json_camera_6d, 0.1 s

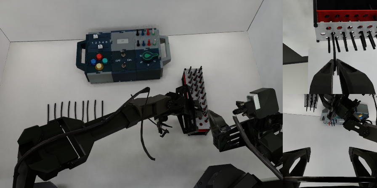R 200 39 582, -28 -44 85, -95 27 -18, 71. L 201 62 819, 68 19 71, -9 -93 34, 3. Camera 931, -2 -43 -90
{"right": {"position": [0.200, 0.039, 0.582], "rotation": [0.154, 0.856, 0.493, -0.946, 0.272, -0.176], "gripper": 0.071}, "left": {"position": [0.201, 0.062, 0.819], "rotation": [-0.731, 0.297, 0.615, -0.091, -0.935, 0.343], "gripper": 0.003}}

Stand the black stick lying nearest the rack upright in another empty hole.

{"right": {"position": [0.200, 0.039, 0.582], "rotation": [0.154, 0.856, 0.493, -0.946, 0.272, -0.177], "gripper": 0.071}, "left": {"position": [0.201, 0.068, 0.834], "rotation": [-0.731, 0.298, 0.614, -0.097, -0.936, 0.340], "gripper": 0.000}}
